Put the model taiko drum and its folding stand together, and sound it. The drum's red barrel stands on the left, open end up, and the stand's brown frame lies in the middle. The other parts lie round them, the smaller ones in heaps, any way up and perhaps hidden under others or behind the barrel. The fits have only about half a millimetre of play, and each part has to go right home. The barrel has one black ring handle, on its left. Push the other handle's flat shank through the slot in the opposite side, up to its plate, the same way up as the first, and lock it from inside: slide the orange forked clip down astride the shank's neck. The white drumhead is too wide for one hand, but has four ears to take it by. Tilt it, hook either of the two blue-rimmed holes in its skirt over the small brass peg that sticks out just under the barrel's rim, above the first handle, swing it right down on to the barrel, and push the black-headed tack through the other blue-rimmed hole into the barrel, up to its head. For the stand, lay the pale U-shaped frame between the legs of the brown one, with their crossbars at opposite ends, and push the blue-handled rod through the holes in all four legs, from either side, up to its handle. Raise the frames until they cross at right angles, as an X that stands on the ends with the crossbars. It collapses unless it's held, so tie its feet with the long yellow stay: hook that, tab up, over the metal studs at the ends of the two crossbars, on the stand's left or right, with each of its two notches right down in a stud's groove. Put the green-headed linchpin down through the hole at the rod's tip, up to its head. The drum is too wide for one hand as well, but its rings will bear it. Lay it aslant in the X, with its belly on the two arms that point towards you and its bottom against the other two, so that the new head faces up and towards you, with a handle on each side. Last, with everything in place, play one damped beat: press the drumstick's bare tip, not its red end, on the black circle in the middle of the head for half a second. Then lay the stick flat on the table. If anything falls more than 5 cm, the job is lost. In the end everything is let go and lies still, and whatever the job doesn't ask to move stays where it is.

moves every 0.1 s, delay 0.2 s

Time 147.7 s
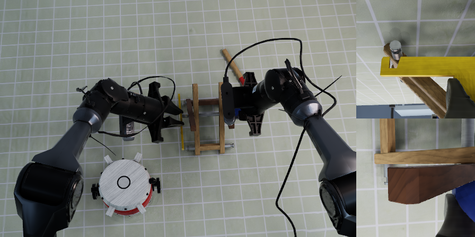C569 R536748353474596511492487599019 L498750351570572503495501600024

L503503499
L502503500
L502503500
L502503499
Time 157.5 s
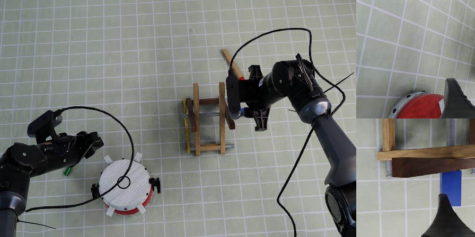C569 R537739353474596511492486599030 L452731328540580545582447522027

L456536482514531535500
L457541482510533534500
L467546488506529528500
L477552493502524521500
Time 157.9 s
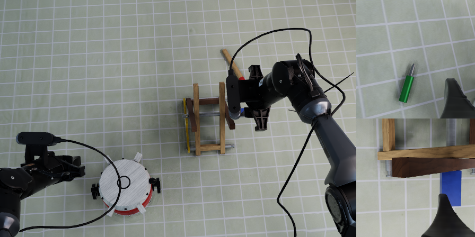C569 R537739353474596511492486599030 L440739320525583550597480485027

L487538497500514512500
L493521498500506506500
L496509499
L498507498
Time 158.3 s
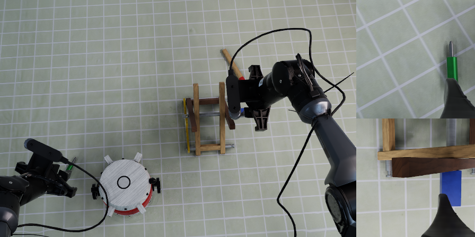C569 R537739353474596511492486599030 L433752317519586548591502460027

L498507497
L499507496
L499505497
L499503499
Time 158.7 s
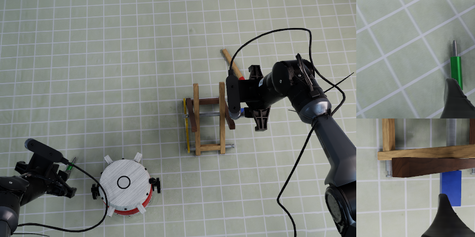C569 R537739353474596511492486599030 L433753317519586548591503459027

hold
hold
hold
hold
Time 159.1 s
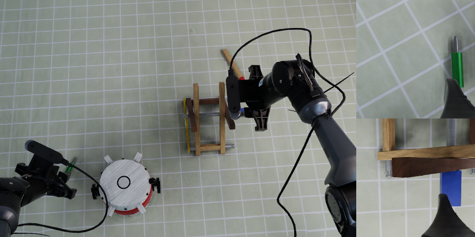C569 R537739353474596511492486599030 L433754317518586547591503460027

L501506501
L501511503
L502513504
L502511504
L503509504
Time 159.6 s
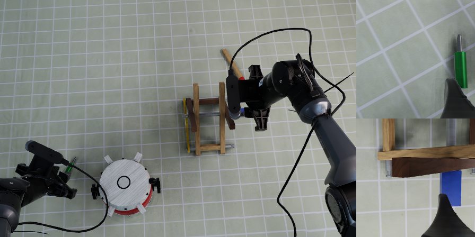C569 R537739353474596511492486599030 L432756317518586547592502460027

L503508503
L504508503
L504508503
L504506502
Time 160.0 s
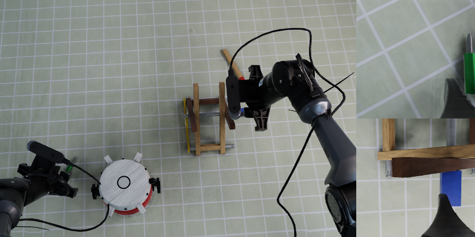C569 R537739353474596511492486599030 L432760319517586548592503461027

L504504501
L503501500
L503500500
L503500500
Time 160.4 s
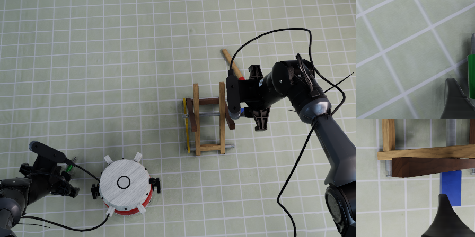C569 R537739353474596511492486599030 L432762319517586548592503461027

L503500500
L503500500
hold
hold
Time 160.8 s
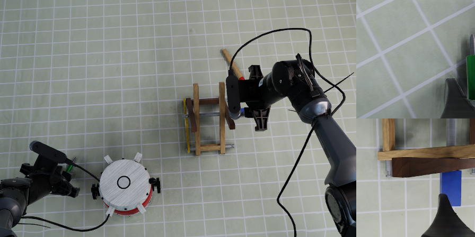C569 R537739353474596511492486599030 L433762319517586548592503461027

hold
hold
L500500500500500499473
L500500500500500499473
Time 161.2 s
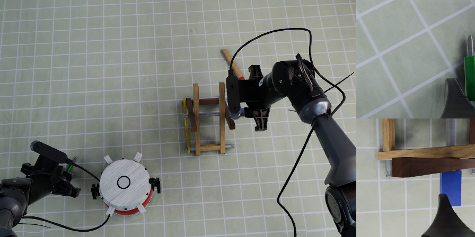C569 R537739353474596511492486599030 L433762319518586547592503460027

L500500500500500499487
L500500500500500500491
L500500500500500500491
L500500500500500499491
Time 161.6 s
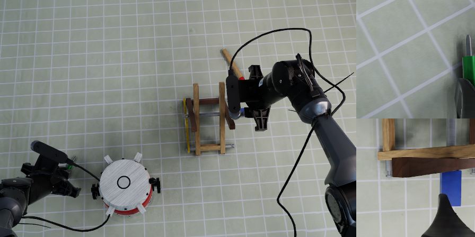C569 R537739353474596511492486599030 L433762319518586548592503460010

L500482500
L500464500500500500491
L499467501
L497479502
L497491502
L497493504
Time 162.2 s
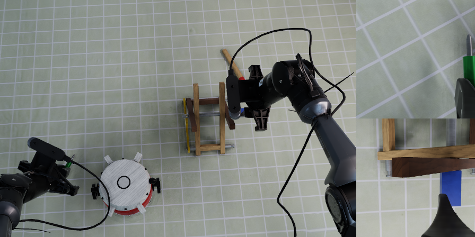C569 R537739353474596511492486599030 L434755319519586546592501460009

L497493505
L497493505
L497494504
L498497503
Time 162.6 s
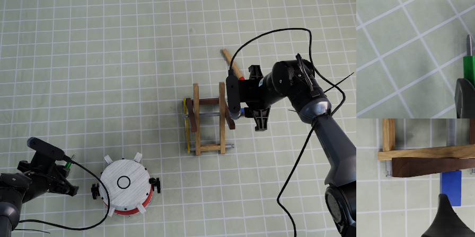C569 R537739353474596511492486599030 L434754319519587546591501460010

L499498501
hold
hold
hold
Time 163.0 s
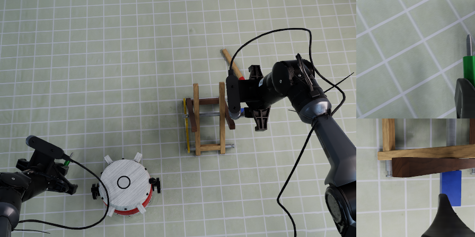C569 R537739353474596511492486599030 L433753319518586547592503460010

hold
L512483504501489490491
L523466508502478481491
L533454510502471471491
L538450511501469466491
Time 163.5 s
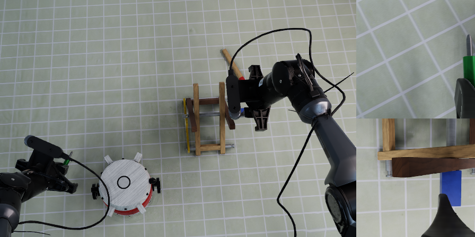C569 R537739353474596511492486599030 L434750320519585549594499466010

L542454511496472463491
L544458512492474461491
L547466513487478461491
L549472513483480461491
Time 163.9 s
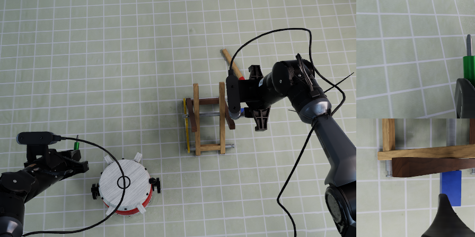C569 R537739353474596511492486599030 L444734324529576558594466497010

L551481514477483463491
L553489514473485464491
L554495514469486466491
L555499514467487467491
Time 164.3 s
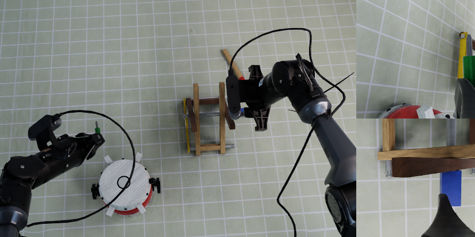C569 R537739353474596511492486599030 L457725330547570554570433525010

L556500515465488469491
L556501515464488471491
L557500515463488473491
L557500514462489475491
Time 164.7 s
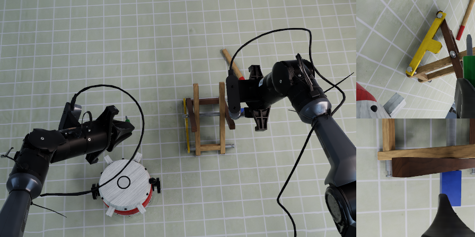C569 R537739353474596511492486599030 L473726337564566539537428559010

L558500514461489476491
L558500514460490477491
L549506513465491481491
L540511511471493485491
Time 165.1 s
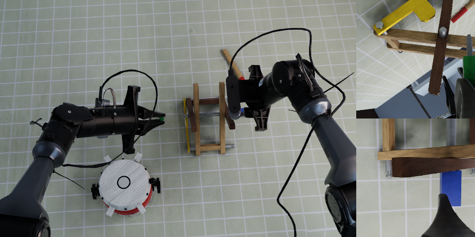C569 R537739353474596511492486599030 L490727344578558523510452587010

L524510506482496491491
L513506502491498495491
L507501499496500497491
L505500499
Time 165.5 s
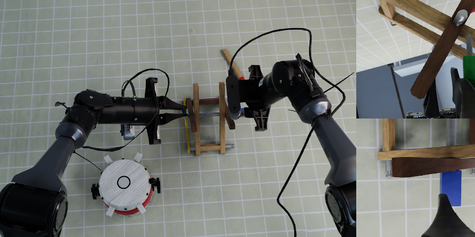C569 R537739353474596511492486599030 L500731348584552515496478597010

L505500498
L505501498
L504501498
L503500499
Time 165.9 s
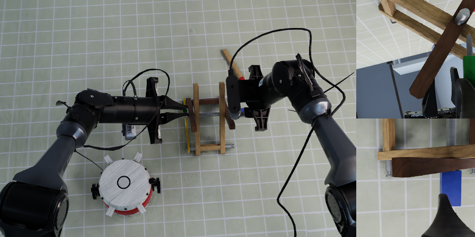C569 R537739353474596511492486599030 L501731348585551514496479598010

hold
hold
hold
hold
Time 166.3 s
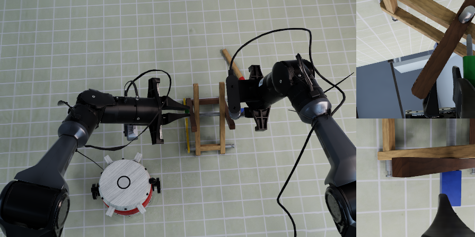C569 R537739353474596511492486599030 L501732348586550513496480598010

L500503500
L500505501
L500508501
L500509501501500501491
L499507500
L499505500
L499504500
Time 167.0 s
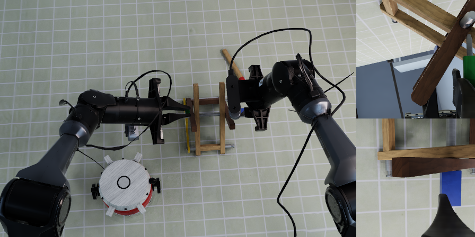C569 R537739353474596511492486599030 L502733348586549513496480598010

L498505500
L498505500
L498505500
L498504500
L499502500
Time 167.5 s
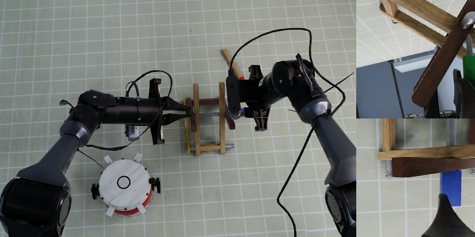C569 R537739353474596511492486599030 L502733348586550513497480598010

hold
hold
hold
L500502500
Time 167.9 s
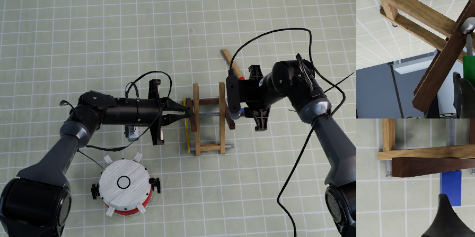C569 R537739353474596511492486599030 L502734348585550514496480598010

L499503501
L499505501
L499506502
L499506502
L498506503501500500491
L498505502
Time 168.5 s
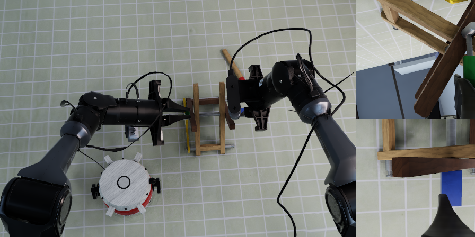C569 R537739353474596511492486599030 L502735348585550514497479598010

L498503502
L498502501
L498502501
L498502501
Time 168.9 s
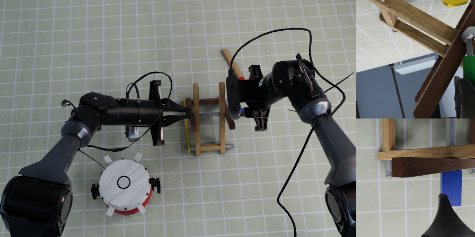C569 R537739353474596511492486599030 L502736349586550514497478598010

L498502501
L498502501
L498502500
L499502500
L500498499
L500494498
L501491497
L501488496
L501486495
L501484495
L502487496
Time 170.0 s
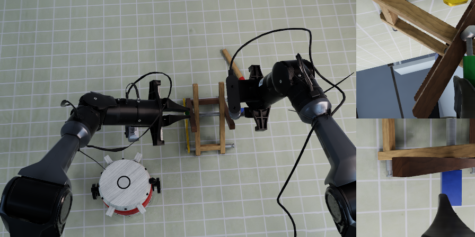C569 R537739353474596511492486599030 L502735348585550514496479598010

L502490497
L502492498
L502492498
L502492498
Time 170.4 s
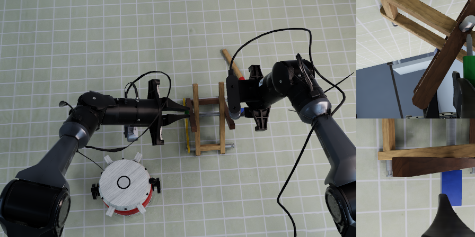C569 R537739353474596511492486599030 L501734348585550514496480598010

L503492498
L503493498
L502494499
L501496499
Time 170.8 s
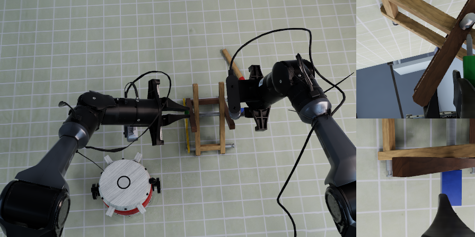C569 R537739353474596511492486599030 L501733348585551514496479598010

L501497500
hold
hold
hold
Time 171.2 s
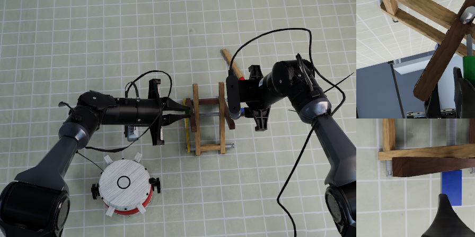C569 R537739353474596511492486599030 L502732347585550514496479598010

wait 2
R495483500506498505500
R489465500512496510500
R480455500517494515500
R471454501519493518500
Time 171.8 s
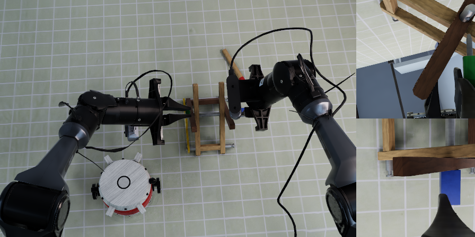C569 R537737353472595513492484598030 L502732347585550514497479598010

R459471503519492519500
R449486503518493519500
R461497503513495513500
R477499502507498507500
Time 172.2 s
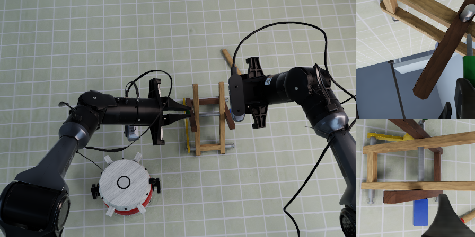C569 R528723353453584528489464593030 L502732347585550514497479598010

R492499501503500503500
R497499501
R497499500
R497500500
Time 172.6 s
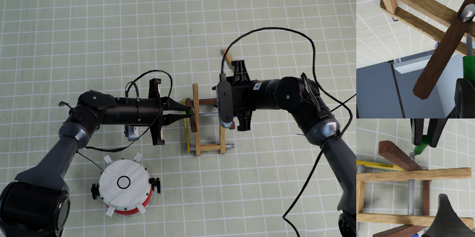C569 R520723353446578532489456589030 L502732347585550514497478598010

R498500500
hold
hold
hold
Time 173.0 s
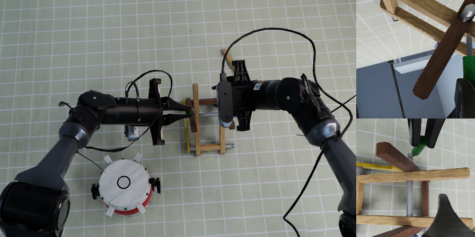C569 R520723354445577533490455589030 L502732347585550514497478598010

hold
L499503501
L499506502501500499491
L498508503
L498511503500499499491
L497510502
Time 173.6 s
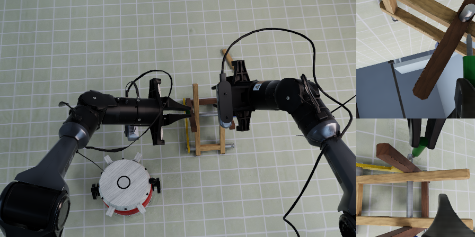C569 R520723354445577533490455589030 L502732348585550514497478597010

L497509502
L497508501
L497507501
L497507501
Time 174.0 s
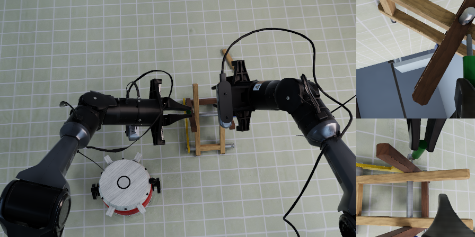C569 R520723354445577533490455589030 L502732348586549514497477597010

L497507501
L497506501
L498504502
L498502502
hold
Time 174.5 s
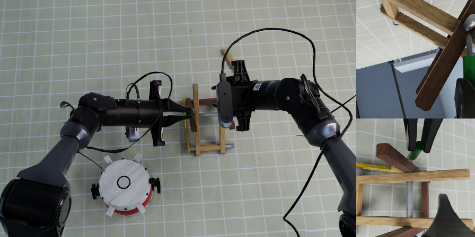C569 R520723354445577533490455589030 L502734348586549514497478598010

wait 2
L500502501
L500503501
L500504502
L500505502
L500505502499500500491
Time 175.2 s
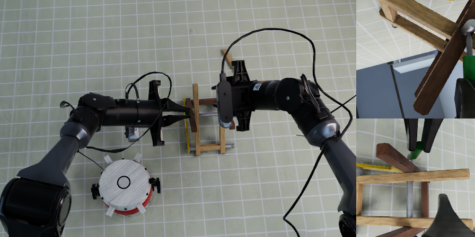C569 R520723353445577533490455589030 L502735348586549514496478598010

L500504502
L500502502
L500501501
hold
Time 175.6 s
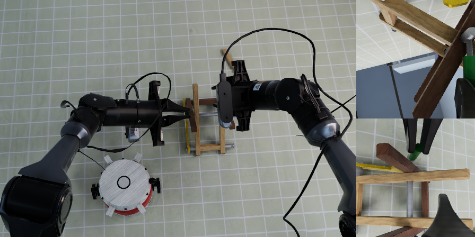C569 R520723353445577533490455589030 L502736349586549514496479598010

hold
hold
L500502501
L500505501
L500507502500500500491
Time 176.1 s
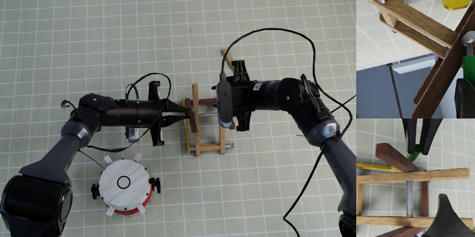C569 R520723353445577533490455589030 L502737349586549514496480598010

L500508502
L500505501
L500502501
hold
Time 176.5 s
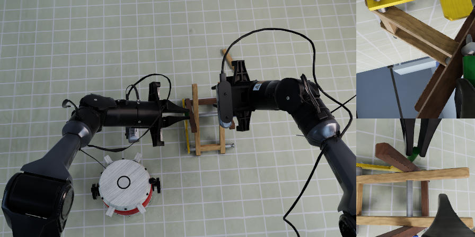C569 R520723353445577533490455589030 L501739349586550514496480598010

hold
L500501500500499500514
L500501500500499500506
hold
hold
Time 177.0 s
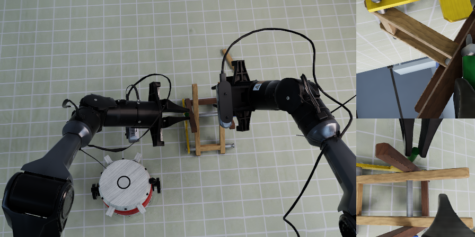C569 R520723353445577533490455589030 L501739349586549514496479598015

hold
hold
hold
L488492498
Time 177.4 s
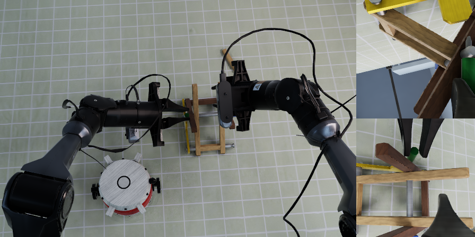C569 R520723353445577533490455589030 L501740349586549515495480598015

L476486495
L469478490508505503510
L468474485515509505510
R487498483495500498514 L472473480527515510525
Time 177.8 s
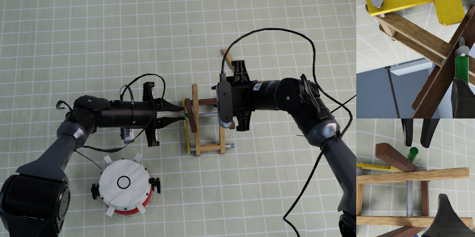C569 R520723353445577533490455589030 L497738349585550516494479598018

R474497466489501495514 L474473477535519513520
R465500453484501493516 L475474475539522516517
R464503449482502492509 L474476474541523518508
R467513451481502492505 L471481473540523520500
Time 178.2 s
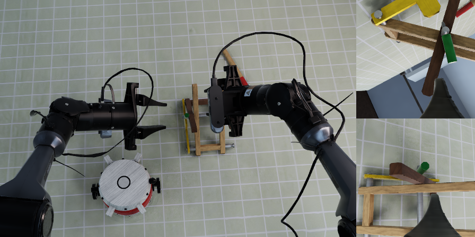C569 R514722347447580528489460591045 L487728344582554519511452587046

R469520454481503492500 L470486472540523521500
R472532458481503491500 L467492471538523522500
R473541461481503490500 L465495470537524524500
R475547464481502490500 L463498469536524525500
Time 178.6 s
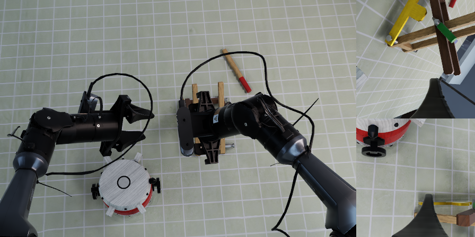C569 R503726330454588512487480597052 L479720336574562526542427553051

R476548465482502491500 L463500468536524527500
R478549470485502492500 L463501468535524528500
R478549474488502494500 L463501469534524529500
R485534484492502496500 L462501470533523531500
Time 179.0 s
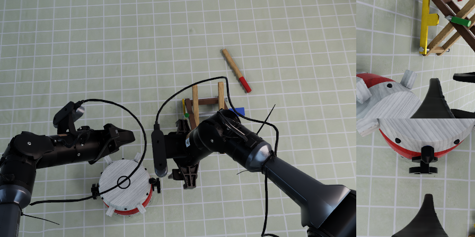C569 R495740317463593495488500599052 L469718325564569535571430509051

R492520493496502498500 L462501471532523532500
R498509499 L464505472528524534500
R499505501 L466508474526526535500
R500505501 L472516478519530534500
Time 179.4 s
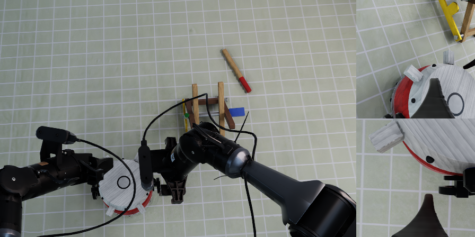C569 R490750311467594488488508599052 L458718312547574548587467464051

R501505501 L477523481514534533500
R501504501 L484530486506538529500
R500503501 L489536490501541526500
R500502501 L494539494497544522500
